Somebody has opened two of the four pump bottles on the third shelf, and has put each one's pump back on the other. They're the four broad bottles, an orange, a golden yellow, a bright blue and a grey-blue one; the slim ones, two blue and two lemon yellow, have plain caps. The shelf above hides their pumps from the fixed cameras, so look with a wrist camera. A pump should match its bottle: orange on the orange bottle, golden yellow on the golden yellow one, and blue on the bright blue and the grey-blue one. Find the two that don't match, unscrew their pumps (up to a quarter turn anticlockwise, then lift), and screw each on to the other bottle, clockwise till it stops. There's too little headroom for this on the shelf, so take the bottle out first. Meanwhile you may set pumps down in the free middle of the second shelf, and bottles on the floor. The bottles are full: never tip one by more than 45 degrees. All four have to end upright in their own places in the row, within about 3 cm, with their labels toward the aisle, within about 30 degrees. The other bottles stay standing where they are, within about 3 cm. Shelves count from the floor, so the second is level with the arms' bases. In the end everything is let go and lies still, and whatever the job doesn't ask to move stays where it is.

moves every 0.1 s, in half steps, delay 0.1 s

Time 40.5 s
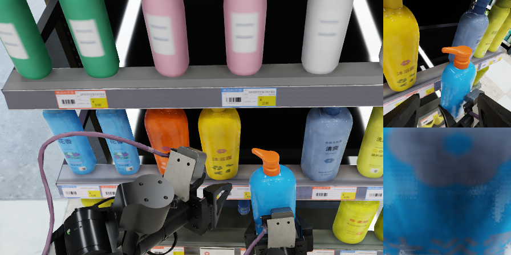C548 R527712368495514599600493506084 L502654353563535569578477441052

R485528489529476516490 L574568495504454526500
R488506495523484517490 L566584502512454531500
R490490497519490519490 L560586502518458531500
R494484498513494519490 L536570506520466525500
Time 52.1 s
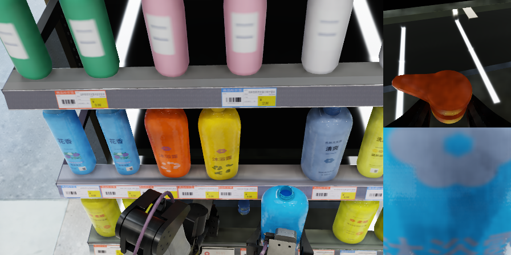C548 R532715366523499597597498477084 L490767412525545586596501471032

L508514498504506498490
L506512496
L506512494
L504512494
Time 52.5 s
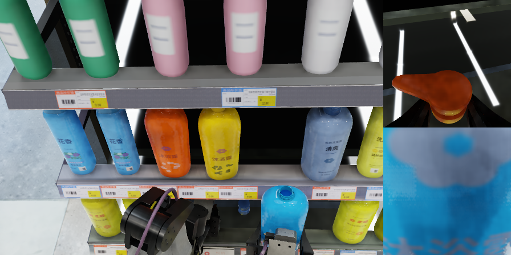C548 R532715366523499597597498477084 L491768412526543586596501470032

L504512494
L504512494
L502512494
L502510494
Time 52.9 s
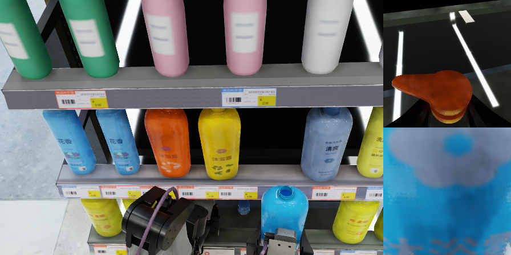C548 R532715366523499597597498477084 L491768413527542587595501470032

L499510492
L499510492
L499510492
L499510492
L499510492
L500510494
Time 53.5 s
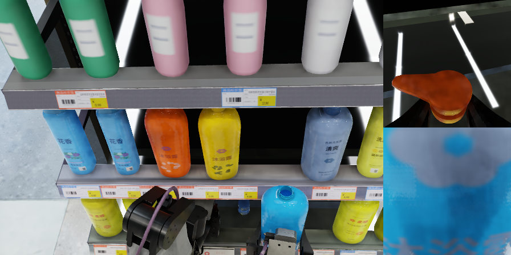C548 R532715366523499597597498477084 L491768413528541587595501469032

L500510494
L500510494
L500510494
L500510494
L500508494
L498508496
L498508496
L498508496
L498508496
L498508496
L498508496
L498508496
L498508496
L498508496496500500521
L500506496496500500521
L500502496498500500519
L498492502
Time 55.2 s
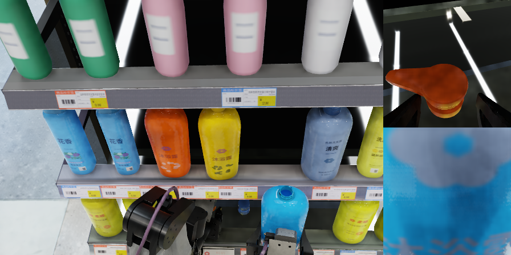C548 R532715366523499597597499477084 L492769411530543585594500467050

L491490491
L485488479
L483482453
L486472435504496498500
